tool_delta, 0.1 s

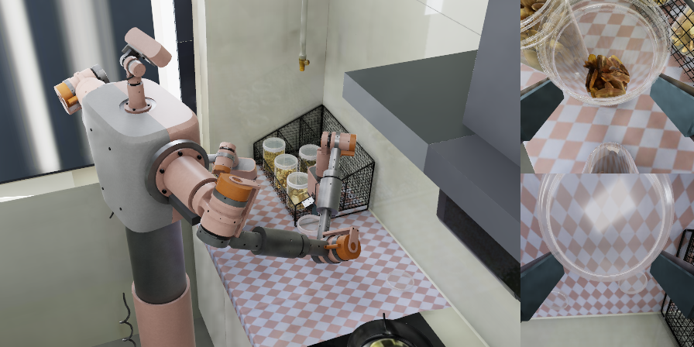R 185 1186 1475, 0 100 0, -30 0 95, 76. L -75 1244 1778, 9 82 57, 99 0 -16, 78. Camera 1354, 0 56 83, 100 0 0

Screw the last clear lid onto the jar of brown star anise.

R500500500500500500494 L504500506501500501500
